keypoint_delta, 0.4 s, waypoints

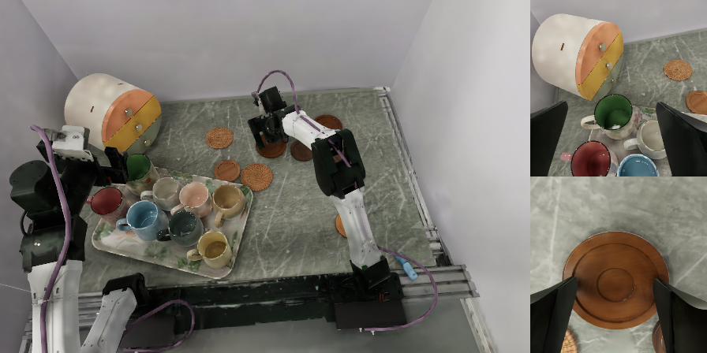R 0 881 662, -25 83 49, 89 0 46, 77. L -382 568 397, 2 14 99, 99 14 -4, 92. Camera 909, -2 87 50, 100 2 0

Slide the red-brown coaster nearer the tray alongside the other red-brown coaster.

R545531529501489531519487513 L500500500500499500500499500
